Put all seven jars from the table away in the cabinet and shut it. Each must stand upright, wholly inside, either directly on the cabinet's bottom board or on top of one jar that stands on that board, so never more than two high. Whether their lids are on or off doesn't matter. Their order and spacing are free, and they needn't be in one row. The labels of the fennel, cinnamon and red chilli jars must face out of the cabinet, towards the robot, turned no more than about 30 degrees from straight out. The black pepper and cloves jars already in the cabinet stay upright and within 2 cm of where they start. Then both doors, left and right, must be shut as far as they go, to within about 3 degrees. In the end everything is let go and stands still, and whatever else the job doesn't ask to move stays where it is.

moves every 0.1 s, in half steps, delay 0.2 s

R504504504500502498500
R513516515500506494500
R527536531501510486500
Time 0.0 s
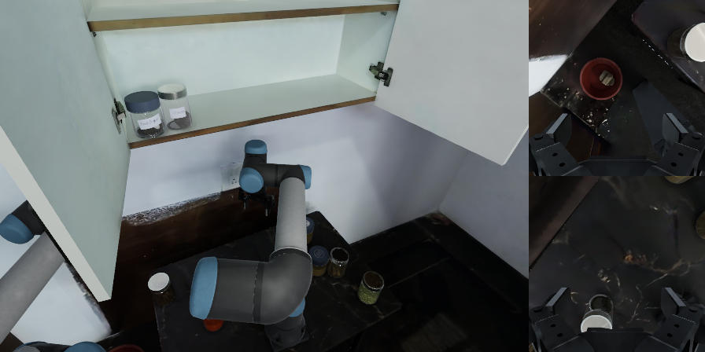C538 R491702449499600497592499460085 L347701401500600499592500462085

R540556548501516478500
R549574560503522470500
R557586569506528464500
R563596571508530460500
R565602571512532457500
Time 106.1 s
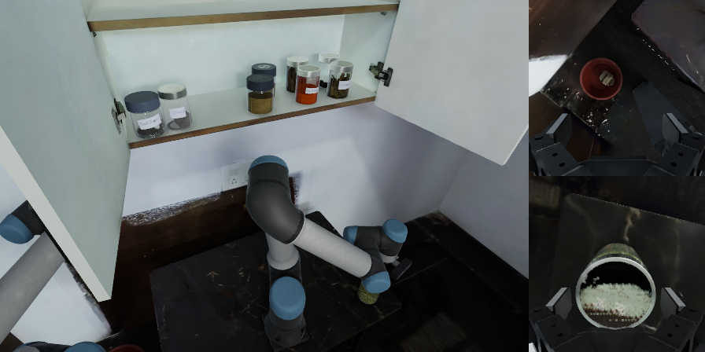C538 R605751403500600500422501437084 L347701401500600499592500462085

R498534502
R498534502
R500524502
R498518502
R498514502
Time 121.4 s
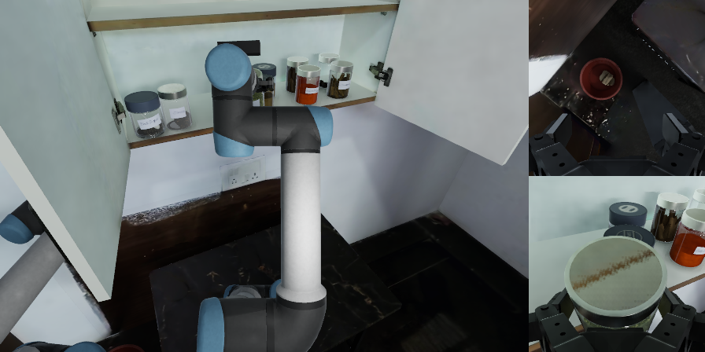C538 R488573439506546589600495496077 L347701401500600499592500462085

R394542589480444501490
R388542587482440503490
R402534573486446505490
R436522547492464504490
R471510521496482502490
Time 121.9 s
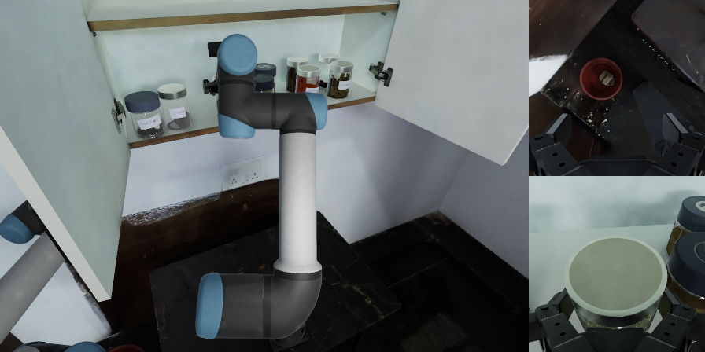C538 R469580454477556580596498530077 L347701401500600499592500462085

R492504506
hold
hold
hold
hold
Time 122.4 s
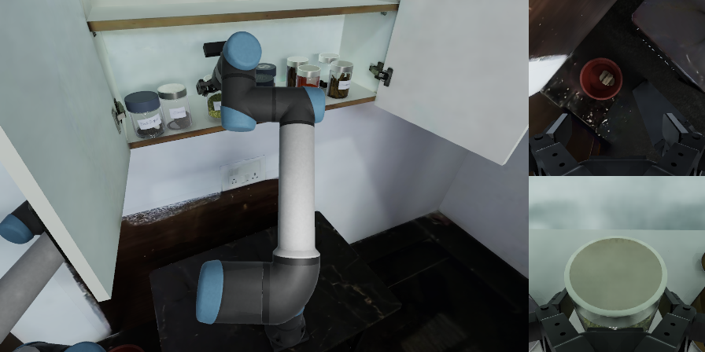C538 R463582458467557575591500541077 L347701401500600499592500462085

R500506500
R500512500
R500512500500500500514
R500506500500500500508
R500500498500500500508
R500500498500500500505
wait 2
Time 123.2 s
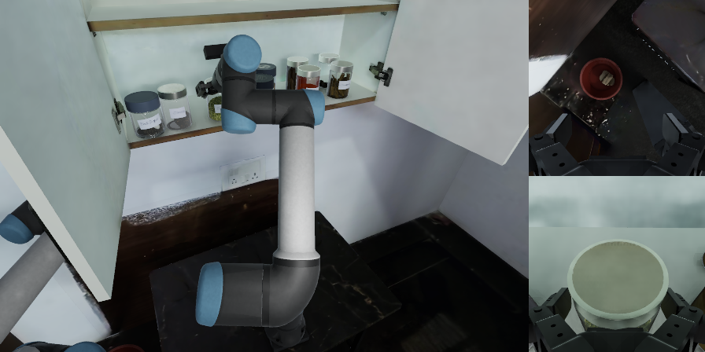C538 R463583458467557575591500541085 L347701401500600499592500462085

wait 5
R504492492
R507484484
R509476478
R509476478
R511474478
